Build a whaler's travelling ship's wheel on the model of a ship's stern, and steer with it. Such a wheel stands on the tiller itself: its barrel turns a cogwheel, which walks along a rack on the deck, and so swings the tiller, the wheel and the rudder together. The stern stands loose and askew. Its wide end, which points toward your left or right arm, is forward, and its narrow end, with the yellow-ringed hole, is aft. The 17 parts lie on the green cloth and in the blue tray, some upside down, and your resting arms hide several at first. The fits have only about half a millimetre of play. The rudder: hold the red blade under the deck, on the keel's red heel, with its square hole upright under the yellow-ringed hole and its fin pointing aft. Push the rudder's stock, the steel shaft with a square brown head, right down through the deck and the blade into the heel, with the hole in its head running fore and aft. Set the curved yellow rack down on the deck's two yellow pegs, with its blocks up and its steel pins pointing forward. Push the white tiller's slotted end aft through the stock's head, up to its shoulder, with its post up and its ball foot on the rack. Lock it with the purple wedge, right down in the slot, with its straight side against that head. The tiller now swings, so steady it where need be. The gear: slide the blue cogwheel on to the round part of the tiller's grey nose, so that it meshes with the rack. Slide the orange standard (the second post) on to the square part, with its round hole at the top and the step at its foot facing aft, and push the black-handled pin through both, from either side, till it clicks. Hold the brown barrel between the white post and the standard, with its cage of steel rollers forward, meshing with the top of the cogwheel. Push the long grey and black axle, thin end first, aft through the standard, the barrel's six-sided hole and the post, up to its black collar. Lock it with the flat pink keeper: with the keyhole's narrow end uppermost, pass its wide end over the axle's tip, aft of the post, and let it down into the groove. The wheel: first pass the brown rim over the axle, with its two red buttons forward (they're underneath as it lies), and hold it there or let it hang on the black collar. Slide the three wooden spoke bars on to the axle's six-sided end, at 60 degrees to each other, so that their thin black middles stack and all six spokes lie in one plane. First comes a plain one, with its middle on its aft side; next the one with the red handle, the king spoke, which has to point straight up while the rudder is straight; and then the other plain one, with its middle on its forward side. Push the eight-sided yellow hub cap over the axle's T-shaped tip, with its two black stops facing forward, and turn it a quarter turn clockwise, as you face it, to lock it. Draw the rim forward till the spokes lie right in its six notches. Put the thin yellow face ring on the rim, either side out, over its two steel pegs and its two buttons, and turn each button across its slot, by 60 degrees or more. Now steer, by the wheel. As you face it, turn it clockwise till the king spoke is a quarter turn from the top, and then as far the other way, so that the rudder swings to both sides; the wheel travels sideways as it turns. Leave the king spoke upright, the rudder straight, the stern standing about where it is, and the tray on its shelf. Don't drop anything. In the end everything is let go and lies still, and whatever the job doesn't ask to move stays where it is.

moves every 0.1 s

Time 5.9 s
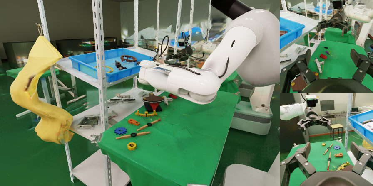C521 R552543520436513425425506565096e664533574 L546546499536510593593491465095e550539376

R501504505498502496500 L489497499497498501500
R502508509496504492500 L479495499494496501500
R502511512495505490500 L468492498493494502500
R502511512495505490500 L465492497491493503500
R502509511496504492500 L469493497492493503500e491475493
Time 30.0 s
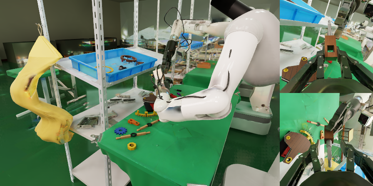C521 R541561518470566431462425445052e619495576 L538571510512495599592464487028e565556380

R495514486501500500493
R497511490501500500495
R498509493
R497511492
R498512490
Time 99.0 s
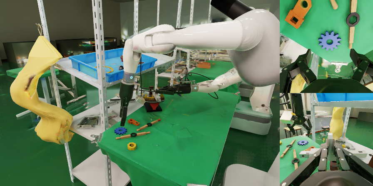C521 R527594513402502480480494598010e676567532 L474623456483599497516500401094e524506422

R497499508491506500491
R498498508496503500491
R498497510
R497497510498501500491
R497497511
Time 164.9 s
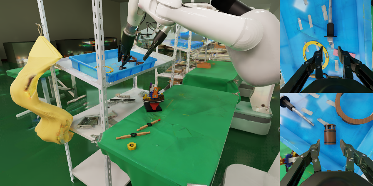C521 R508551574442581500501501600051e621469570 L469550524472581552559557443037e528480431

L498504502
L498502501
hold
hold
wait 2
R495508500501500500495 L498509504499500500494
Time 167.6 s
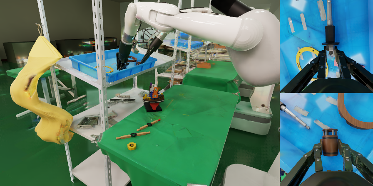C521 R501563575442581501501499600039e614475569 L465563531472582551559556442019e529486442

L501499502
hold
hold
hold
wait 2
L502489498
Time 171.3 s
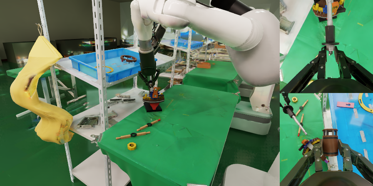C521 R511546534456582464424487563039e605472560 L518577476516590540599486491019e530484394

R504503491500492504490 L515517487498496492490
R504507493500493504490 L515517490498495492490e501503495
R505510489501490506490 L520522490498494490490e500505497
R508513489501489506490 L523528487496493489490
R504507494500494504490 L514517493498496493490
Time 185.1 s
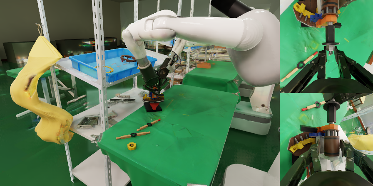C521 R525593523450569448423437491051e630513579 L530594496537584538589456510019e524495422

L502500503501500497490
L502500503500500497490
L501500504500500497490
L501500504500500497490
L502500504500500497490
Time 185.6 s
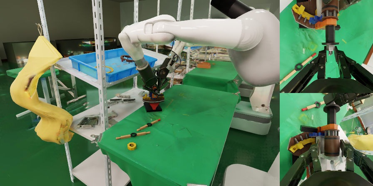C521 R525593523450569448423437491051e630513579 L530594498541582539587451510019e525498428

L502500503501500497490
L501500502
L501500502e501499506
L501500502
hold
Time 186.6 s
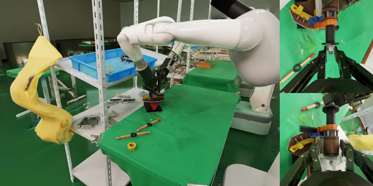C521 R525593523450569448423437491051e630513579 L531594498543581539586449510019e525499432

hold
R506492507 L499500501500500501514
R512483513 L499500501500500501514
R514475517500499501478 L499500500500500500511e501499503
R516473515500498502478 L499501497e501500504
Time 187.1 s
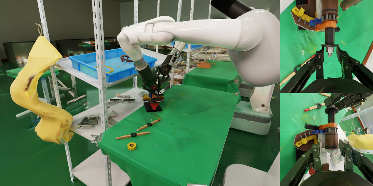C521 R530586527450568447423436490039e634509581 L530594499543581540586450510032e525498431

R517470507500494504484 L498494495499500500516
R517468499500491506500 L493488494499499501515
R516468495500491507500 L489485493500499502511
R521461494500488509500 L481476491499496505500
R527452491500485510500 L473466489499494507500
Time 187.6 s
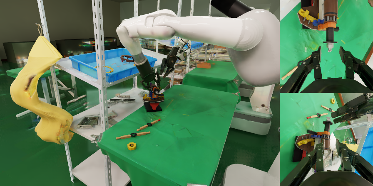C521 R541569525453563438435428477029e640505582 L525585497538583541588454513047e525491428

R526452491500486510500 L464458495500491510500
R524456491500487510500 L462458497499489511500
R512477492500492507500 L466463502500490511500
R501494492500497503500 L470471502500491510500
R497504491500498501500 L473475502499491509500
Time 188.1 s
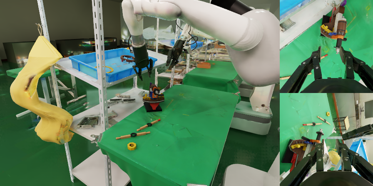C521 R548556521456557431448421468029e643503583 L508567498515588545591469529047e529474418

R498502494 L483484500499495506500
R499501497 L484485501499495506500
L479481502499492507500
L474474505500491509500
L473477505499491509500
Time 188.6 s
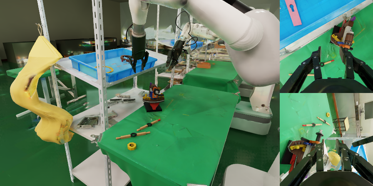C521 R548556520456557431448421468029e642503583 L498556501497589546589481541047e534465416

L471480506499491509500
L472481506499491509500
L470488507499491508500
L467494510498492508500
Re501494500 L465497510498492507500
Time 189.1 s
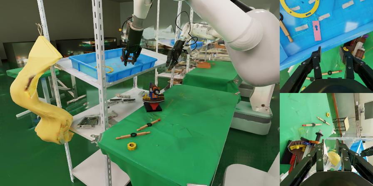C521 R548556520456557430448421468029e642503583 L482548507477587544583494555047e537459422

Re501494500 L479499505499495504500
R499499501 L482504504498495503500
L479508504497495503500
L480508506497496503500e496510519
L483507503498496503500e496510514
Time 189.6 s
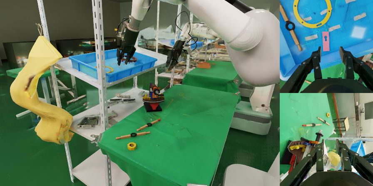C521 R548557520456557430448421467029e642502583 L472549511468586540579500561047e537460430

L488506502498497502500
R499498501 L492507501
L495508501
L496509499
L496508500
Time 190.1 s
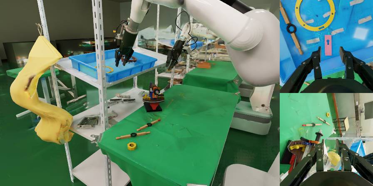C521 R547556520456557431448421468029e642501583 L469552513466586539578502563047e536463434

L495508500
L495508500499499501500
L497506499
Re502495500 L499504497
Re502495500 L498502496e497505500
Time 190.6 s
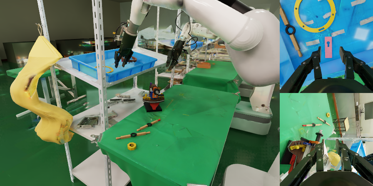C521 R548556520456557430449421467029e642501583 L468554515465585539578503563047e536464435

L498502496e497505500
L498503495
R501502500 L499503494
L500500498
hold
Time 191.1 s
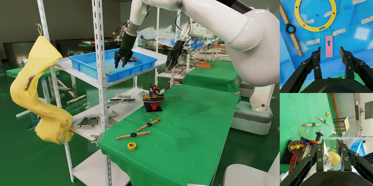C521 R548556520456557431448421468029e643500583 L468554514465586538577503563047e535465435

hold
hold
hold
L496509503500500500494
L493517506500500500494
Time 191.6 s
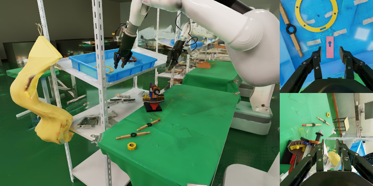C521 R548556520456557431448421468029e643500583 L466556514465586538577503564044e535466435

L496514505
L497511506
L495511506
L496512505
L497507504
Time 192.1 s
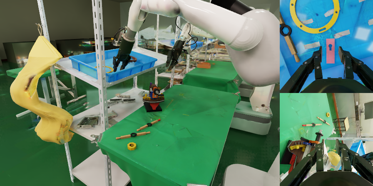C521 R548556520456557431448421468029e643500583 L464562517465586538577503564042e533471438

L497506504e497510506
L497506504e497511506
L498507502
L498506503
L498506505
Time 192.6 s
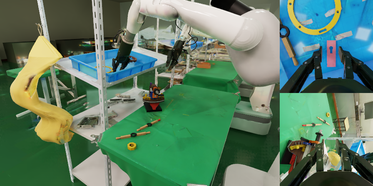C521 R548556520456557431448421468029e643500583 L463565518465586538577503564042e532474440

L499505504
L500503502
hold
L500500501500501500469
L500500501500500500469
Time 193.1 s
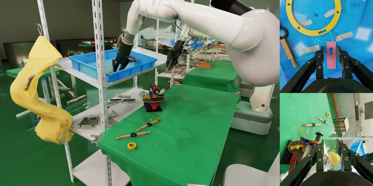C521 R548556520456557431448421468029e643500583 L462566518465586538577503564028e532476441

L501500501500500500478
L502501501499501500488
L501501501499500500488
L500501500500500499488
L500501500
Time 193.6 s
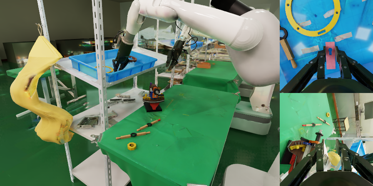C521 R548556520456557431448421468029e643500583 L463566519466586538578503563023e532476442

hold
hold
hold
hold
hold
hold
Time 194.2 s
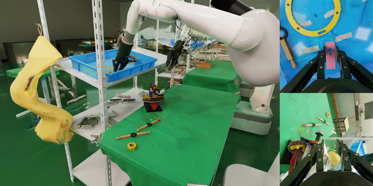C521 R548556520456557431448421468029e643500583 L462566519466586538577503563023e532476442

hold
L502490498
L504479497
L502466502502499500490
L501460507505499500490
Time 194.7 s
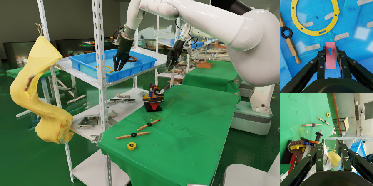C521 R548556520456557431448421468029e643500583 L464558518467586538577502564023e534472442

L510457510508499497490
L518454511509498494490
L526466506508498492490
L534481503506499491490
L534489498504500491490
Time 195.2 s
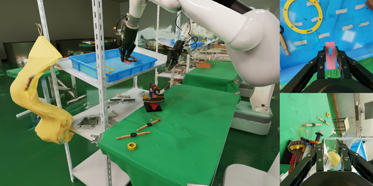C521 R548556520456557431448421468029e643500583 L477545521477585547575485565023e536466438

L532493497504500491490
L534498498503500491490
L533501497503499491490
L533502499503500491490
L532505499503500490490e494507484
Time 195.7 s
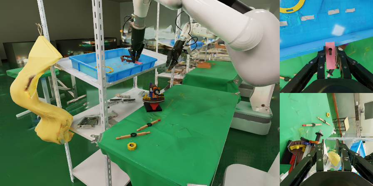C521 R548556520456557431448421468029e643500583 L495546519492586550570469564023e534465429

L533507499503500490490
L532510499502500491490
L531511500502500491490
L531511502502500491490
L529513502502499491490
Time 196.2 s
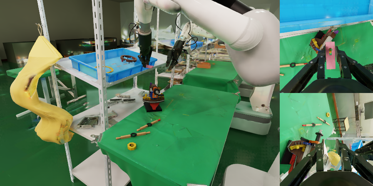C521 R548556520456557431448421468029e643500583 L513553519506585552564457564023e531470423

L529514503503500491490
L528515503503500491490
L516507503502499495490
L513506503501499496490
L514507503501499495490
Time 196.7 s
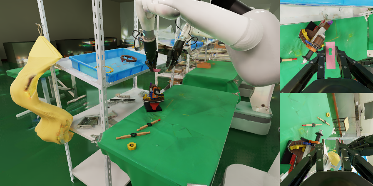C521 R548556520456557431448421468029e643500583 L524560519517583553558448563023e529475419

L516508502501500495490
L512505502502499496490
L508503502502499497490
L506502502
L505501503501500498490
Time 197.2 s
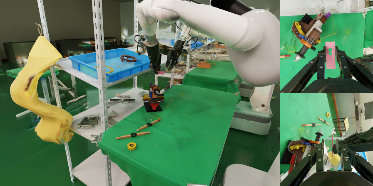C521 R548556520456557431448421468029e643500583 L531564520522581554554444562023e528478417

L504501502
L504501502501499498490
L504500502
L503501502501499498490
L502500502
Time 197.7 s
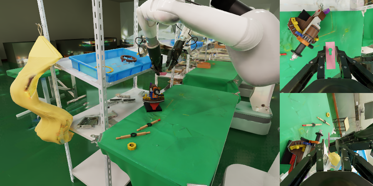C521 R548556520456557431448421468029e643500583 L534566520524580554552442563023e527479417

L499498502
L498496502
L497496502
L497497502
L497497502
L498497501
L499498501
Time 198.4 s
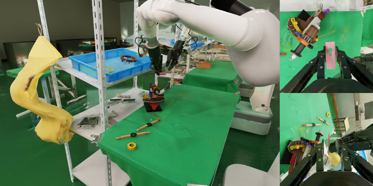C521 R548556520456557431448421468029e643500583 L534565520524580555552441562023e527479417

hold
hold
hold
R495506493500500500494
R492511487500500501494
R495511489500500500495
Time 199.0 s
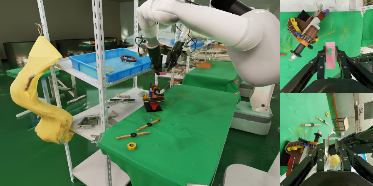C521 R546558517455556431449420468024e642501583 L534565520524580555552441562023e527479417

R496510491
R494509490
R496510489
R497507492
R498507494
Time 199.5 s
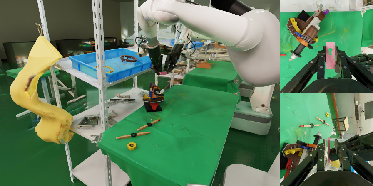C521 R543561513455556431449420468023e641503583 L534565520524580555552441562023e527479417

R497506494
R497506494
R497506494
R498507494
R499506494
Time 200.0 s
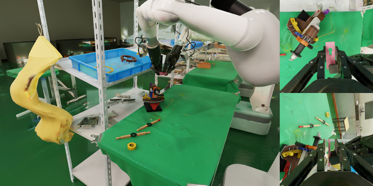C521 R542564511455556431449420468023e640504582 L534565520524580555552441562023e527479417

R500503496
R500502498
R500502499500500500477
R500502499500500500477
R501502500500499500487
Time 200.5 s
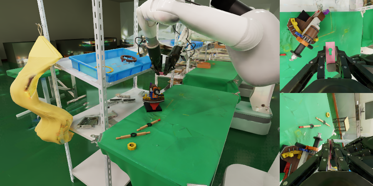C521 R541564510455557431449420468004e639505582 L533565520524580555552441562023e527479417

hold
hold
hold
hold
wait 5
L500500500500500500514
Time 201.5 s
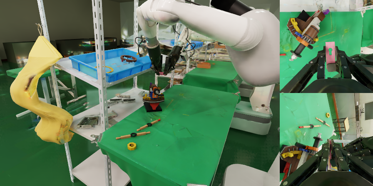C521 R542565510456556430449420467004e639505582 L534565520524580555552441562024e527479417

L500500500500500500514
L500500500500500500511
hold
hold
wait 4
L498494496
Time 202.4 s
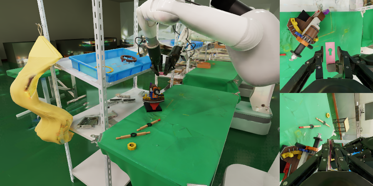C521 R542565510456556430449420467004e639505582 L534565520524580555552441562035e527479416

L496488492
L494483490
L494482489
L494483490
L495484491
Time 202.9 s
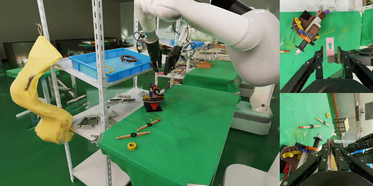C521 R542565510456556430449420467004e639505582 L532558515524580555552442562035e528476414

R499500502497504499497 L497491495
R498501504495507499497 L498496499
R498502507492510499497
R497502508490512499497
R496503510488514498497
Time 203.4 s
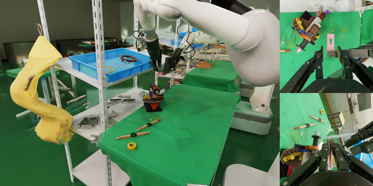C521 R540565513445548431445418486004e648509583 L531556514524580555552441562035e529475414

R496503511487515498497
R495503513487515497497
R495503514487514497497
R494503514486514498497
R495504514486514498497
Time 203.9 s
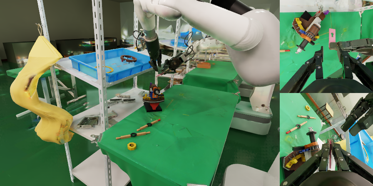C521 R537566520430535437443421520004e660517581 L531556514524580555552441562035e529475414

R495504515485513497497
R494504515485513497497
R494505516485513497497
R494504515485513498497
R493503514485512498497
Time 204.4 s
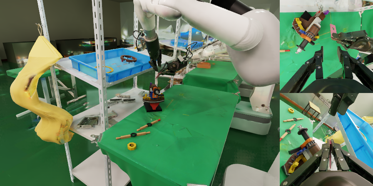C521 R533568528418522448448433553004e667525577 L531556514524580555552441562035e529475414

R493503513484512498497
R492502513484512499497
R492503512484512499497
R492503512483511499497
R493504513483510499497
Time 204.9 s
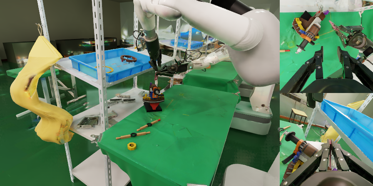C521 R529569535409511460460450577004e671533573 L531556514524580555552441562035e529475414

R492507514483510500497
R492508512483509501497
R492509508482509501497
R491509508482509501497
R491510504482508501497
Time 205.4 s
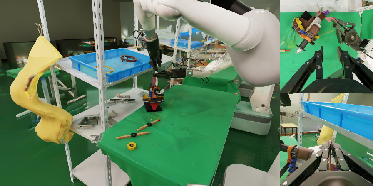C521 R525574542403501474475476594004e671546564 L531556514524580555552441562035e529475414

R491510503483508502497e497530472
R494506500489505501497e499521479
R495506498491504501497
R495504499490505502497
R497505497492503501497 Le502495500
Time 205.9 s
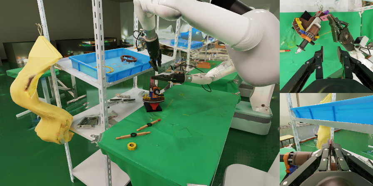C521 R522578543401494486486498599004e670557553 L531556514524580555552441562035e529475414

R499501496496501500497 Le502495500
R500499494
R500499491
R500499491499501501497
R500499492
